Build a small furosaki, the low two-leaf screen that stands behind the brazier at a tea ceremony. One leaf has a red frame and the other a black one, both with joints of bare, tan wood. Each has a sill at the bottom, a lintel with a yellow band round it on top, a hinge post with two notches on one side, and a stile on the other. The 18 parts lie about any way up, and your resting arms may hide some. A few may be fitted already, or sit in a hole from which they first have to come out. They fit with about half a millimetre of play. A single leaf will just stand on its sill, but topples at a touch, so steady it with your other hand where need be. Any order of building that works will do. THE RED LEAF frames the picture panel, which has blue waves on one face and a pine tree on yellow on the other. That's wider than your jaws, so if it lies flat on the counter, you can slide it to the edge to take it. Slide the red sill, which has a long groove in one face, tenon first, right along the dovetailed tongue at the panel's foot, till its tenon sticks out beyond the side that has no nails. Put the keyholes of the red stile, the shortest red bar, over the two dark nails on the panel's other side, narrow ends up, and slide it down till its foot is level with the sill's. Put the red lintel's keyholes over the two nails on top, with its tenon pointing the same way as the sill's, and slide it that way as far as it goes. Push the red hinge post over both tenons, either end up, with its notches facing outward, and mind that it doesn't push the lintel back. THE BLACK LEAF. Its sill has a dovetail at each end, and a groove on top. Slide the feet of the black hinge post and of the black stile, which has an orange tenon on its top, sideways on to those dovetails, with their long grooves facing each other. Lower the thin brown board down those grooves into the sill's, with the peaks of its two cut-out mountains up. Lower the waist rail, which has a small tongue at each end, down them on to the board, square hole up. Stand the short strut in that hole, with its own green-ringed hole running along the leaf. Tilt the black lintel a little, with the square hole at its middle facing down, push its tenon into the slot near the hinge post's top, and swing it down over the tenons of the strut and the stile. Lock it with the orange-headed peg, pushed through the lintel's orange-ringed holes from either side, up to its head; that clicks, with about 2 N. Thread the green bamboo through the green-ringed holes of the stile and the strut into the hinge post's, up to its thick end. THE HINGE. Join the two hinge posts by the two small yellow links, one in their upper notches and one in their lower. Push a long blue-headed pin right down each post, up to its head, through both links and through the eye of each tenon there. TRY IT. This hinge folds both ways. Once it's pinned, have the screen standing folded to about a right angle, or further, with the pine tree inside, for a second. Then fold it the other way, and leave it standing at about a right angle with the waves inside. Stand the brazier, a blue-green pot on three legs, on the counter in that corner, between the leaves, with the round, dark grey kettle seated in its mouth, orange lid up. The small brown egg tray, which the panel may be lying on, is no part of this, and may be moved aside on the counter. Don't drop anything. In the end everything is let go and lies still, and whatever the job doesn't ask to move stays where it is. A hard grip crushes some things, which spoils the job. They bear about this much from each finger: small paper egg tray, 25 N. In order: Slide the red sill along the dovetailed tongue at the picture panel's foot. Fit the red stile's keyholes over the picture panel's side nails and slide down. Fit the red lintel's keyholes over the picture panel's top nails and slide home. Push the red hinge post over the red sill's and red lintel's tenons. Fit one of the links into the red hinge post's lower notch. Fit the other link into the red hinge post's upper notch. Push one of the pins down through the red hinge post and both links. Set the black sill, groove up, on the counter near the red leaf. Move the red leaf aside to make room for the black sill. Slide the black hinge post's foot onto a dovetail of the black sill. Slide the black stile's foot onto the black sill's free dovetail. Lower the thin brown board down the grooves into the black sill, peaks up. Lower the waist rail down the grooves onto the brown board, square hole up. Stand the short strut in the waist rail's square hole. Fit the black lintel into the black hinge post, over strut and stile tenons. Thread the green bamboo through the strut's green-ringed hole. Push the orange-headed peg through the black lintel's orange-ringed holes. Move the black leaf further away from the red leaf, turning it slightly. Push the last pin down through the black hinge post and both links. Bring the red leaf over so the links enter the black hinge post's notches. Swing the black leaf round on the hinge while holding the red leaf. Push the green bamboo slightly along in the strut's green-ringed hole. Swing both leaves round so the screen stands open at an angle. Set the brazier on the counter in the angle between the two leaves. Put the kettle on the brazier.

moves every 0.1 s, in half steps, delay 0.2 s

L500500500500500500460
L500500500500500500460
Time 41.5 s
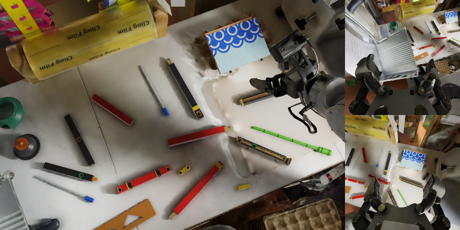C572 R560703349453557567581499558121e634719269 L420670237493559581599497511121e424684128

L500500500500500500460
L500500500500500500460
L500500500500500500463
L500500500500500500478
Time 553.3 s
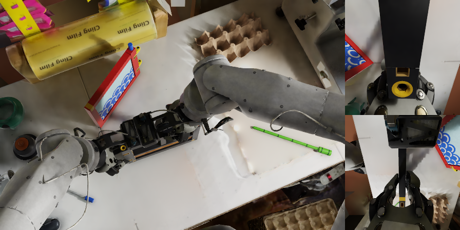C572 R499728314457589485467499594019e595655290 L471753305544588518536501407019e435647234

hold
hold
hold
hold
hold
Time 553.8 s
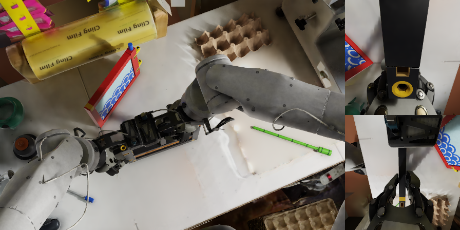C572 R499729314455588485467500594019e596657291 L471753305544588518536501407019e435647234

hold
R500502500
R500504500500500502490
R500504500499500504490
R500504500499500504490
R500504500499500504490
R500504500497500505490
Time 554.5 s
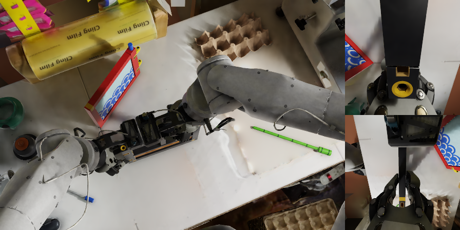C572 R499729314454587485467499594019e597658291 L471753305544588518536501407019e435647234

hold
hold
hold
hold
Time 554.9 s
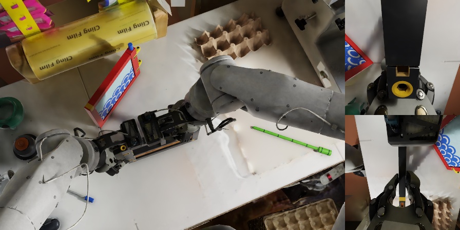C572 R499730314451586483467500594019e598659291 L471753305544588518536501407019e435647234

R500500500500500500514
R500500500500500500514
R500500500500500500511
hold
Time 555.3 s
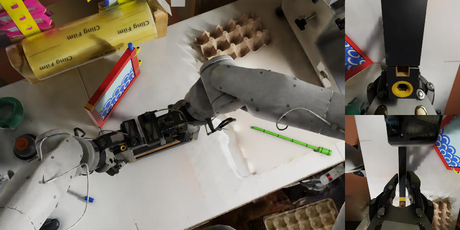C572 R499730314451586483467500594025e598659291 L471753305544588518536501407019e435647234

hold
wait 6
R511484505
R521466507
R526456514502502500506
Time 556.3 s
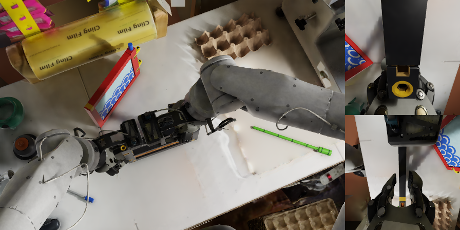C572 R499729314451586483467500594031e599659291 L471753305544588518536501407019e435647234

R526456514500500500506
R516474510
R505490507
hold
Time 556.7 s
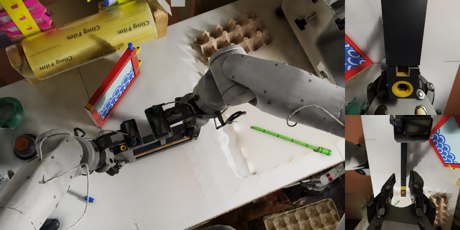C572 R503722316451585482466500594036e601657289 L471753305544588518536501407019e435647234

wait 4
R504500501502500498500e503496497
R513500499503500495500e503486488
R526500493506500491500e505470479
R541498493509502488500e506456464
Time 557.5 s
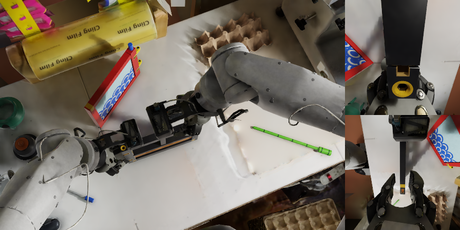C572 R504721316452586483467500594037e602656288 L471753305544588518536501407019e435647234

R555494494509504486500e508446453
R568490497510506484500e511440439
R582486500512510482500e514438427
R594480500512516484500e519438414
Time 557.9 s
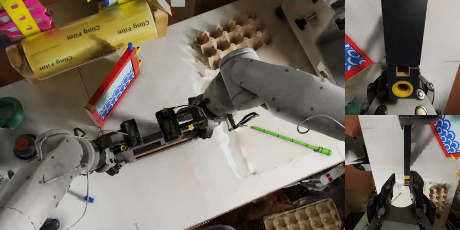C572 R512721315458590488468498595037e603649282 L471753305544588518536501407019e435647234

R603476498511520486500e521442402
R609472497510524490500e523450395
R608468493510526494500e526460391
R605466490509530498500e526472391
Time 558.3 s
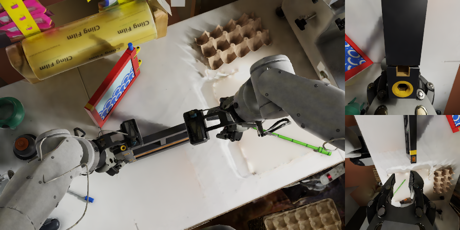C572 R533717315469595499480494598037e607636263 L471753305544588518536501407019e435647234

R596468484507530504500e526482393
R584472482505528507500e524492401
R570476481504524509500e519500412
R553480481504520509500e516504426
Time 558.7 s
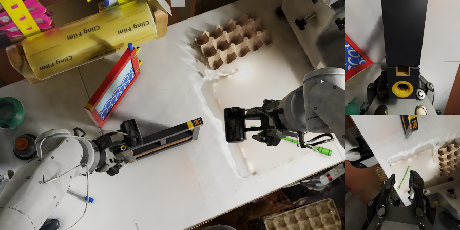C572 R553711312470595510500489599037e612631243 L471753305544588518536501407019e435647234

R538486484502516509500e512506443
R521492488501510506500e507506467
R508496493e503502484
R500500498
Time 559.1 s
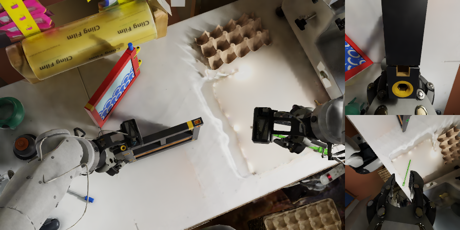C572 R563708309466593516514488598037e614631230 L471753305544588518536501407019e435647234

hold
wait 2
R505504503e504502501
R517512518501504504500e508504508
R531520536504510509500e513506515
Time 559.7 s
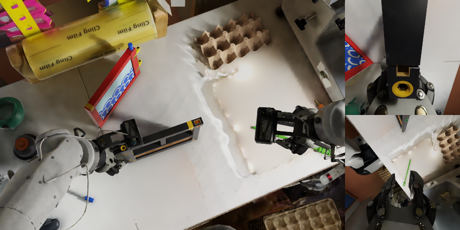C572 R564708309466592517515488598037e615631228 L471753305544588518536501407019e435647234

R551534548504514511500e516510522
R568548554501516513500e520512529
R585564553501518513500e523516536
R599578544500518510500e525518536
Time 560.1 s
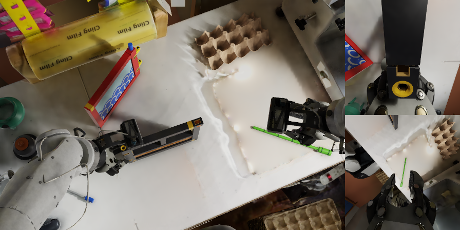C572 R571713317462590522522486597037e618633231 L471753305544588518536501407019e435647234

R607592526498516508500e525520536
R611600506496514507500e525522534
R608604483492510507500e526524532
R602604463491508504500e524524532
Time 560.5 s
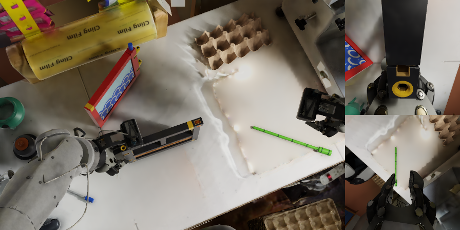C572 R592728325459587527532486594037e622637238 L471753305544588518536501407019e435647234

R592598446489504504500e521524527
R577586437487502503500e517522524
R561570438487502503500e514518519
R543550446489500504500e511514515
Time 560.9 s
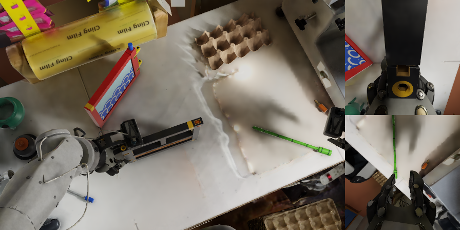C572 R611748317457587524536492593037e626641244 L471753305544588518536501407019e435647234

R526530467493500503500e507510508
R511512488e503504505
hold
hold
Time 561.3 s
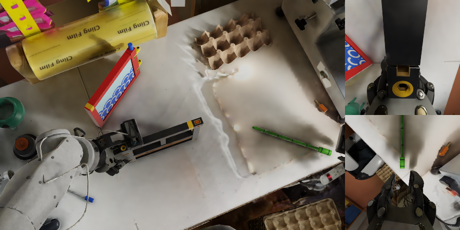C572 R619757308456588518536499593037e628644246 L471753305544588518536501407019e435647234

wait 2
R493514503
R487526505
R481528502
R483522502
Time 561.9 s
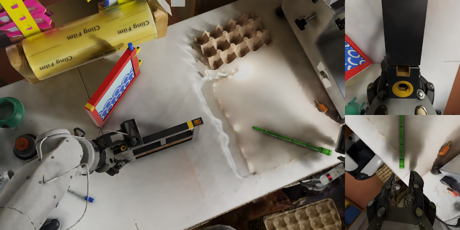C572 R619758308456588519536498593037e629644247 L471753305544588518536501407019e435647234

R489514502e496502518
R491512502e494500517
R492512500
R492512500
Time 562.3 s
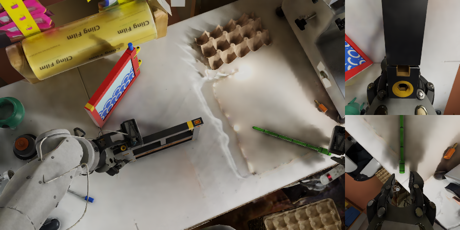C572 R617762309456588519536498593037e629646250 L471753305544588518536501407019e435647234

R492512500
R491512502
R491510502
R494506501500500500469
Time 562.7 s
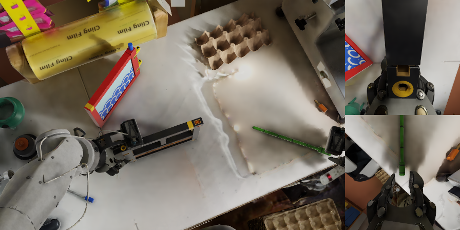C572 R616765309456588519536498593037e629647252 L471753305544588518536501407019e435647234

R496502499500500500469
R496502499500498500480
R498500500500498500492
R498500500500500500492
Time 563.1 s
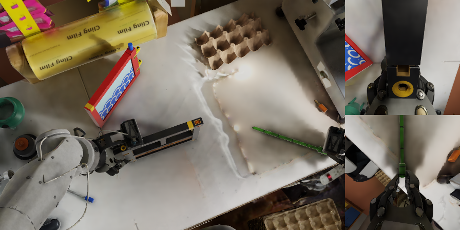C572 R615766310456588519536498593014e630647252 L471753305544588518536501407019e435647234

R498500500498500500492
hold
hold
hold
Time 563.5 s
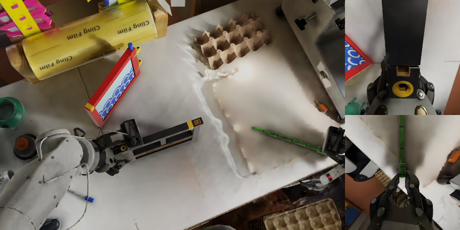C572 R615766310456588518536499593014e630647252 L471753305544588518536501407019e435647234

hold
R500470500
R500440500
R499452506
R499482506
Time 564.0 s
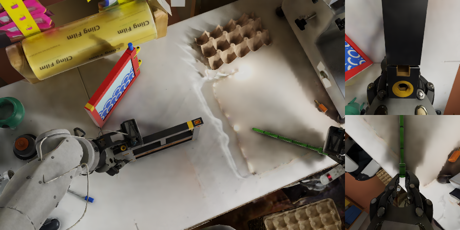C572 R615762309456588517536500593014e629646252 L471753305544588518536501407019e435647234

R498496502
R498496502
R498498502
hold
hold
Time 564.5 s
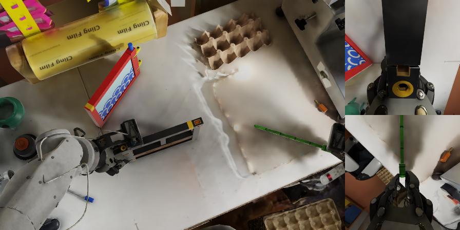C572 R615758309456588518535499593014e627643249 L471753305544588518536501407019e435647234

R467480511510488502490e503498486
R401436531530462504490e506492454
R356398540546442504490e509490430
R377404528543450501490e507494438
R442450512520478500490e503498468
